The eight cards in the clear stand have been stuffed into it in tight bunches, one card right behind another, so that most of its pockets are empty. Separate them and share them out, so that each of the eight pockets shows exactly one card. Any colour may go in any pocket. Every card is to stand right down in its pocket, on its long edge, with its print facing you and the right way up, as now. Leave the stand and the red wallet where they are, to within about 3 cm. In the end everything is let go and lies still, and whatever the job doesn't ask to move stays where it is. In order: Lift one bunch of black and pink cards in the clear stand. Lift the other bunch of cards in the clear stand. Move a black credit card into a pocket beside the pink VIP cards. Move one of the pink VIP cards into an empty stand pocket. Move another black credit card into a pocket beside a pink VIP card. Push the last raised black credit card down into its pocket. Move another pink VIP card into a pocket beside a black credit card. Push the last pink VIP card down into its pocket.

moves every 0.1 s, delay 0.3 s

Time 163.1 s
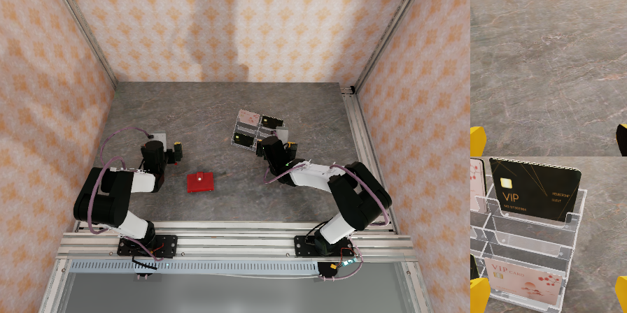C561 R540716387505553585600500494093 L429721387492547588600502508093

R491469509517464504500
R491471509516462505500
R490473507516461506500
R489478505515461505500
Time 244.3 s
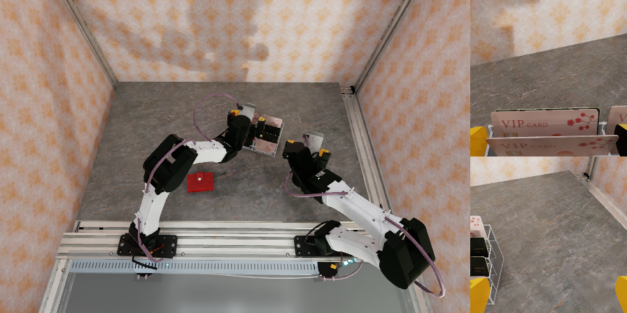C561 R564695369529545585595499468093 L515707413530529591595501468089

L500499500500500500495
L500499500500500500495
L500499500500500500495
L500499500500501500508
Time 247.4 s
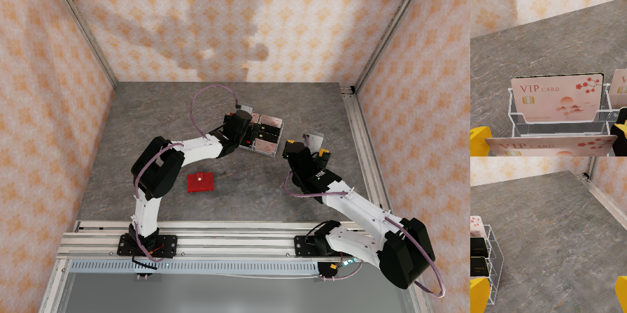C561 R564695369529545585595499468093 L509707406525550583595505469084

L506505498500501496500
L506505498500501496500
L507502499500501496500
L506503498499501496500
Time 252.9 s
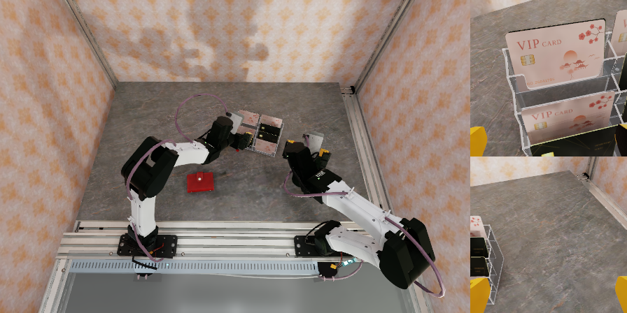C561 R564695369529545585595499468093 L503716402546550573585498447092

L501463498512534490500
L502468501511534490500
L503472506510534489500
L504480508509534490500
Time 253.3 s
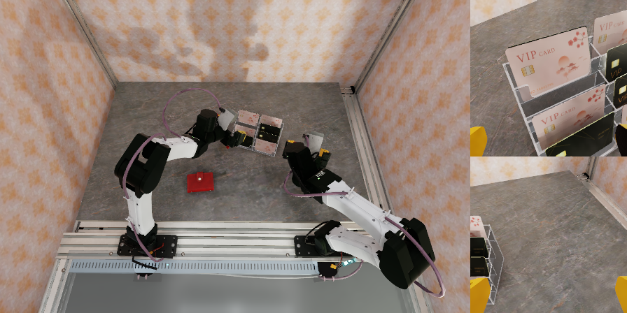C561 R564695369529545585595499468093 L500712403567545560569495427092

L502487506508534491500
L500490504506534491500
L499492501504533492500
L498494499503532493500
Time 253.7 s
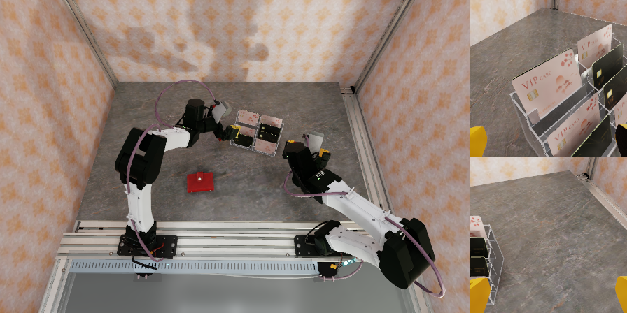C561 R564695369529545585595499468093 L499708408584534542546495412092

L503497494501527494500
L506498490499521496500
L506499487497516497500
L506497488497512498500
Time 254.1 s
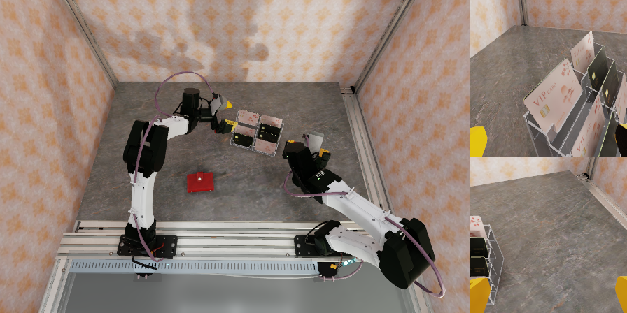C561 R564695369529545585595499468093 L499707414595525521522499402092

L507497491497509498500
L507497492497508498500
L509498492497508498500
L509498492497507498500
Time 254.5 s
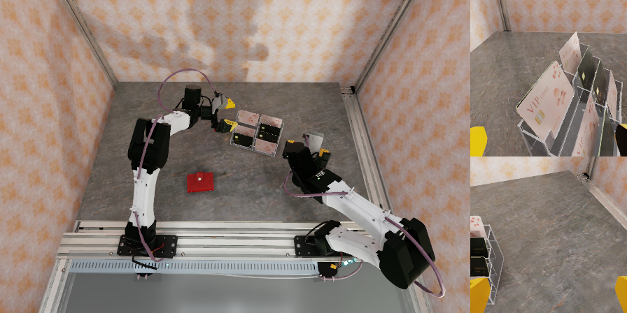C561 R564695369529545585595499468093 L501708414597523510510499401092

L506497491497506498500
L503496492497506498500
L502495493498505498500
L501495493498505498500
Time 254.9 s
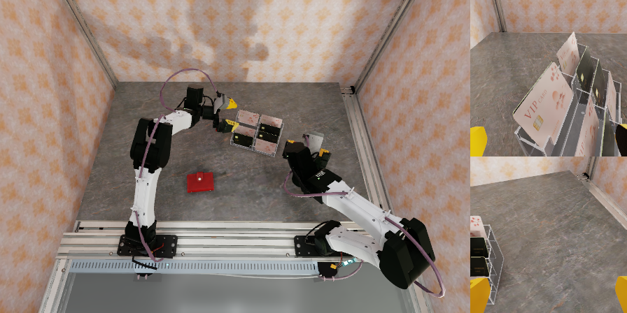C561 R564695369529545585595499468093 L503708413597523507508499400092

L501495493498505498500
L501496494498504499500
L501497496498503499500
L500499498
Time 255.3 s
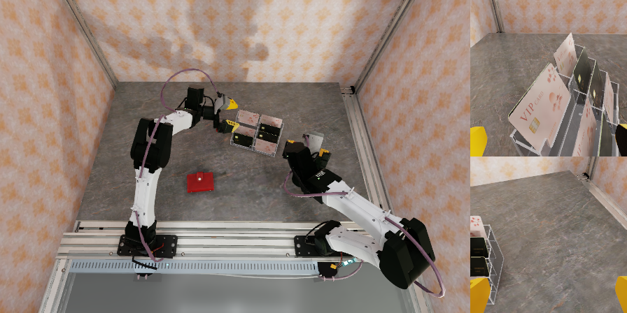C561 R564695369529545585595499468093 L503708412597522505506498400092

hold
hold
hold
hold
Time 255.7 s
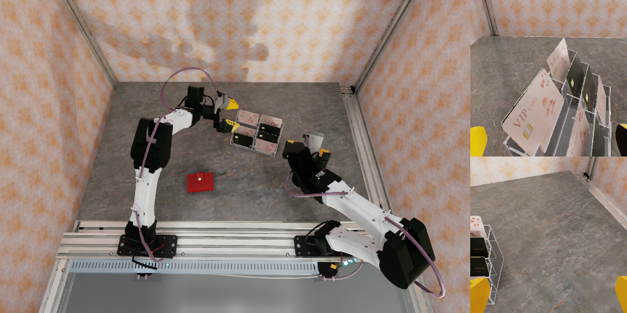C561 R564695369529545585595499468093 L504707412598521502503496400092

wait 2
L503500501
L506500500
L505500500
L505500500
L503500501
L502499502
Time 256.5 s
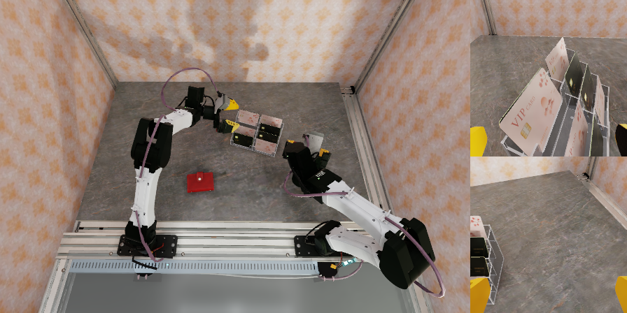C561 R564695369529545585595499468093 L504707411598521501502495400092

L502500502
L502500502
L502500502
L501500502
L501500502
L500501502
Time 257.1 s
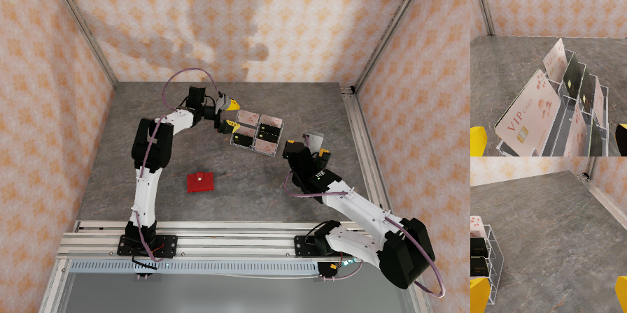C561 R564695369529545585595499468093 L505707411598521501502496400092

L500502502
L500502501
L499502501
hold
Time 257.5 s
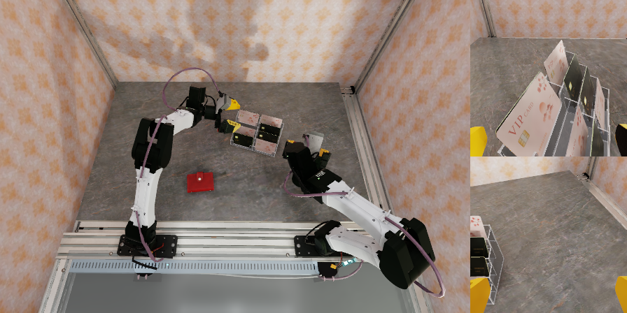C561 R564695369529545585595499468093 L505707411598521501502496400092

hold
hold
hold
hold
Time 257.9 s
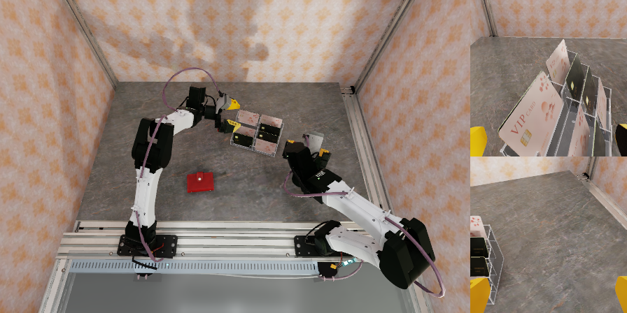C561 R564695369529545585595499468093 L505707411598521502503496400092

L500500499500500500460
L500501499500500500460
L500501499500500500460
L500500499500500500472
L500501499500500500481
L500500499500500500494
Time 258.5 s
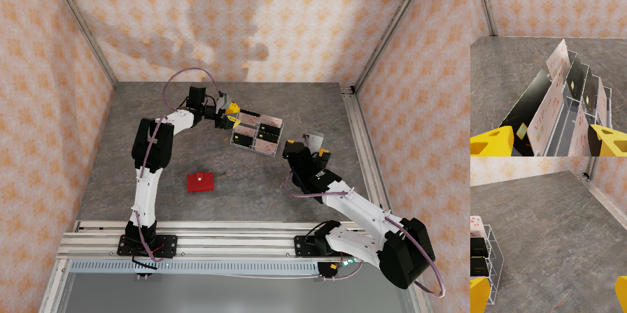C561 R564695369529545585595499468093 L505707411598521502503496400049

hold
hold
hold
hold
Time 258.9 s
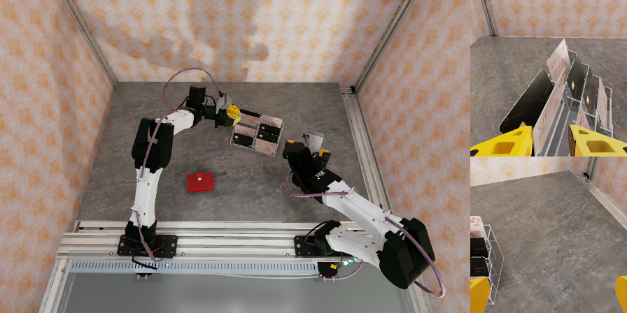C561 R564695369529545585595499468093 L505707412598521502503497400025

hold
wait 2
L500499500500500500516
L500499500500500500516
L500499500500500500509
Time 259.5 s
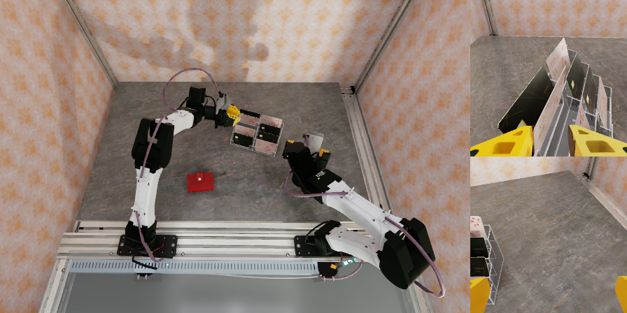C561 R564695369529545585595499468093 L505707411598521502503496400025

hold
hold
hold
L496496500
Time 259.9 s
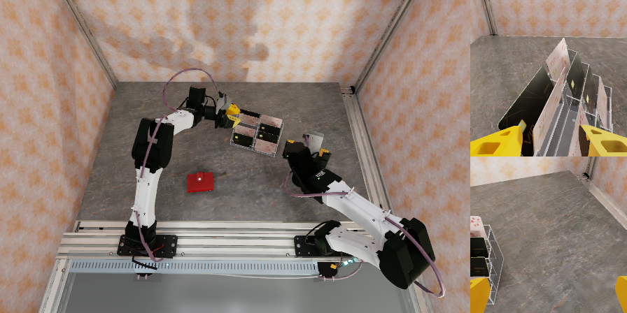C561 R564695369529545585595499468093 L505707411598521502503496400040

L491494500
L486486499500499500500
L482478498500498501500
L482466497501491501540
L482452497503485501540
L489450500505479501533
L497452507508474500513
L503464511507471500507
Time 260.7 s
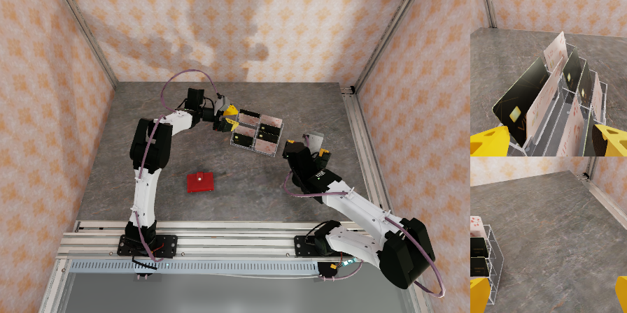C561 R564695369529545585595499468093 L502708409597524504507491401069

L509473511506470500500
L510474513506470499500
L506470515508468499500
L503465517509467498500
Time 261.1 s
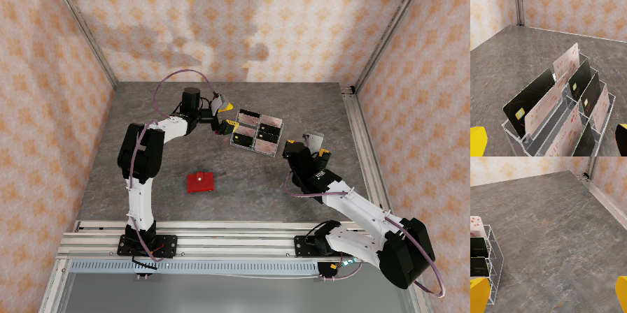C561 R564695369529545585595499468093 L501702407592529525529491405092

L502462517509466498500
L502461517510466498500
L500463516509466498500
L498464515509466497500
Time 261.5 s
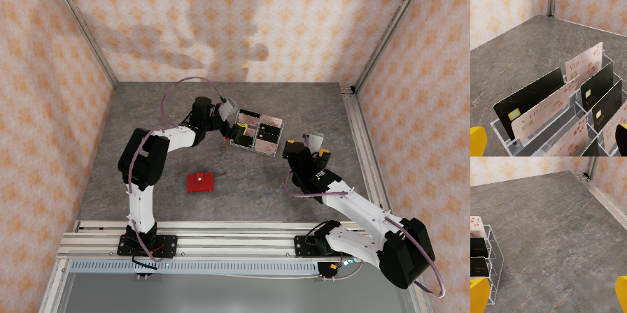C561 R564695369529545585595499468093 L507704407582534547552492415092

L496465515508465497500
L495465514509465497500
L496465515509465497500
L497470516509470496500
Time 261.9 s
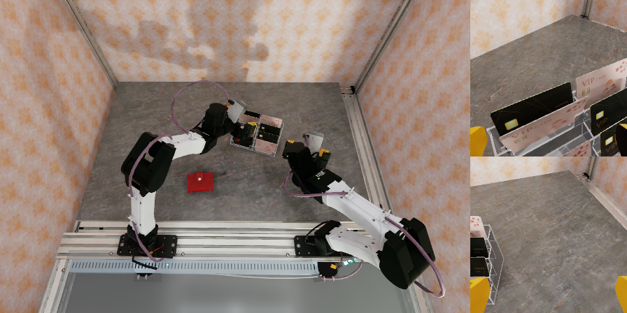C561 R564695369529545585595499468093 L511703408565536567573497431092

L497477517508475496500
L495491516505480497500
L495499515504484498500
L497498513504488497500
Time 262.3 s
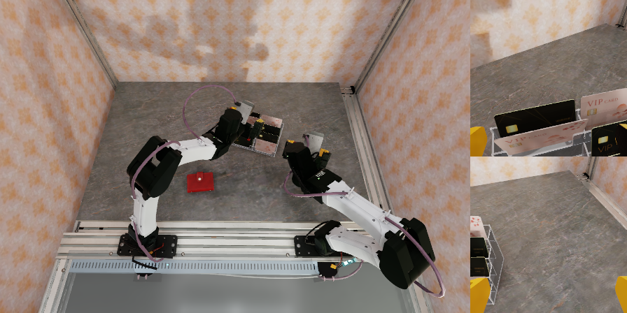C561 R564695369529545585595499468093 L514699408545533583588501452092

L499492512505491497500
L501489511506493496500
L502488511506494495500
L503488510506495495500
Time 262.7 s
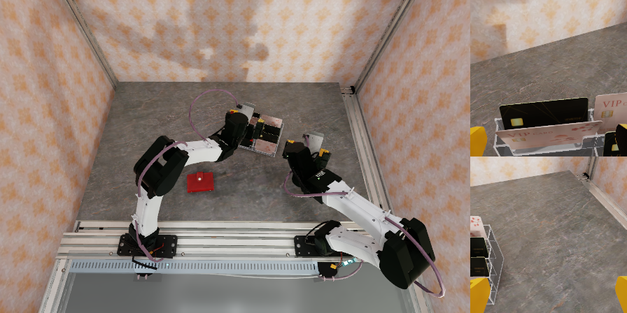C561 R564695369529545585595499468093 L513704409535535587593502462092

L503485510506495495500
L502482510506496495500
L502480510507496495500
L502479510507496495500
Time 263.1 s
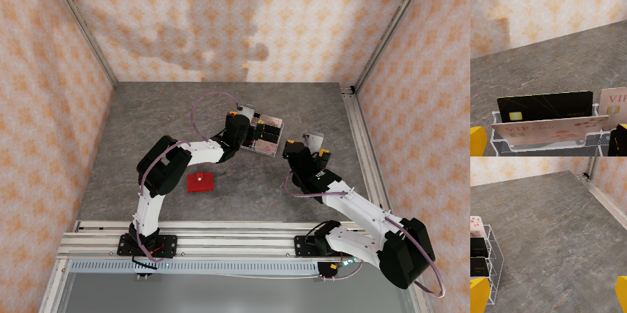C561 R564695369529545585595499468093 L513707409532535588593503464092

L502480510507496495500
L502481510506497495500
L502483508505497496500
L501489505503498497500
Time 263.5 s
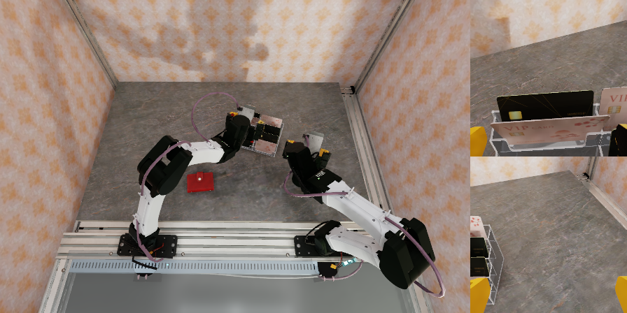C561 R564695369529545585595499468093 L514707410532534588594503465092

L500495503
hold
L500503500
L500502500
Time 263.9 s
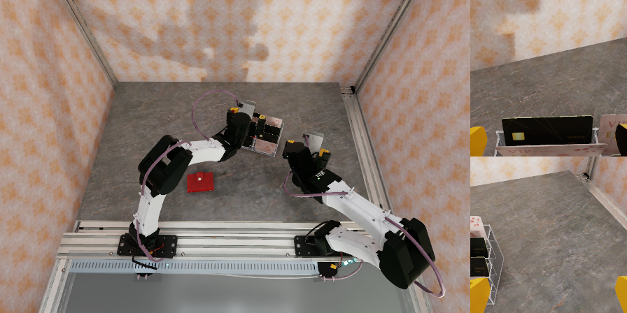C561 R564695369529545585595499468093 L514702412531529591595500468092

hold
hold
hold
L500503501
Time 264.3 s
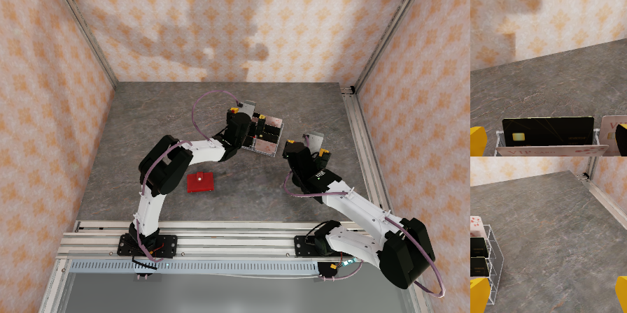C561 R564695369529545585595499468093 L514702412530529591595500468092

L501505502
L501508502
L500510501
L500507501
L499506500
L499508500
L499509500
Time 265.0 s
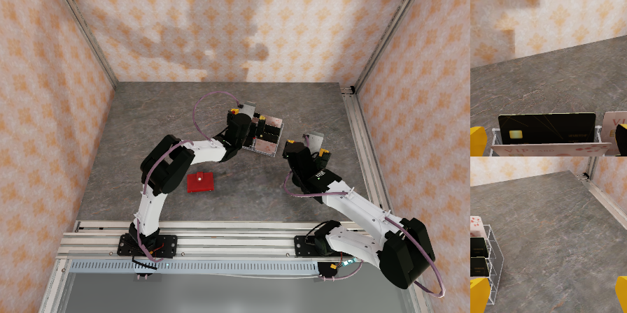C561 R564695369529545585595499468093 L515704412530529591595501468092

L498509499
L498508499
L498506498
L498506498
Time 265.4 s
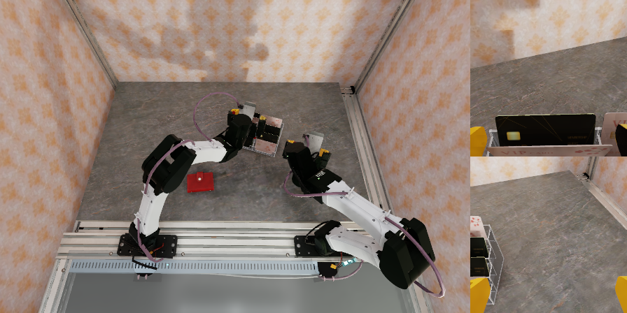C561 R564695369529545585595499468093 L515705413530528591595500468092

L497506498
L497507498
L497507498
L498506499
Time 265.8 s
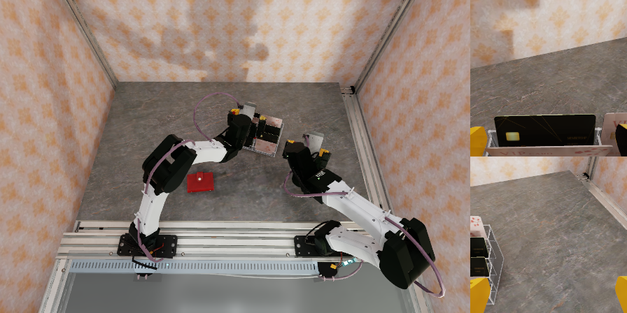C561 R564695369529545585595499468093 L515705413531528591595500468092

L499503499
hold
hold
hold
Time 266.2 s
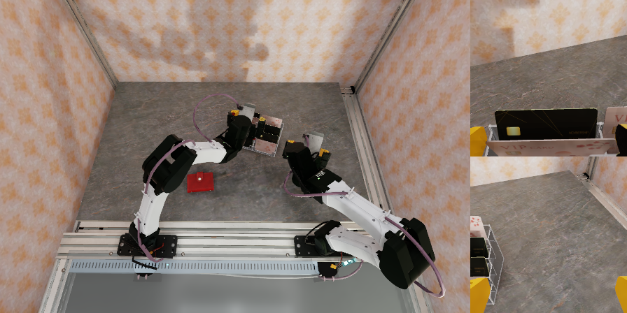C561 R564695369529545585595499468093 L515706413530528591595500468092

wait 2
L500500500500501500495
L500500500500501500495
L501500500500501500495
L501499500501500500495
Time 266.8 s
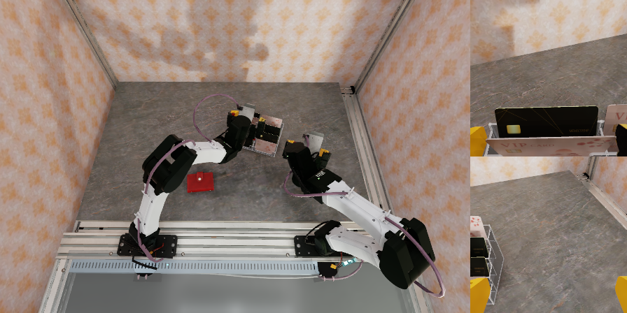C561 R564695369529545585595499468093 L514707412530529591595500468090

L501499500501500500495
L501499500501500500495
L500500501500500500495
L500500501500500500495
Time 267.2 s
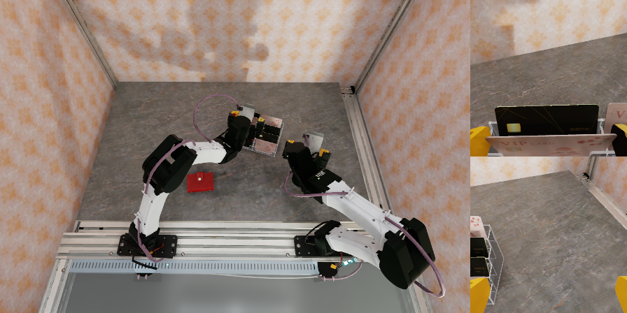C561 R564695369529545585595499468093 L514707412530529591595500468085

L500500500500500501508
hold
hold
hold
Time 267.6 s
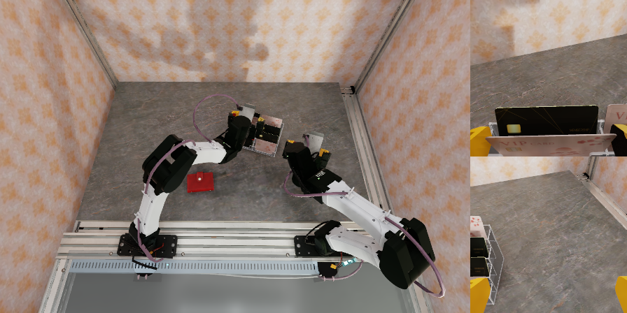C561 R564695369529545585595499468093 L514707412530529591595500468084

L500493502
L500486503
L500477503
L501469503
L500460503
L499452502
L498445501
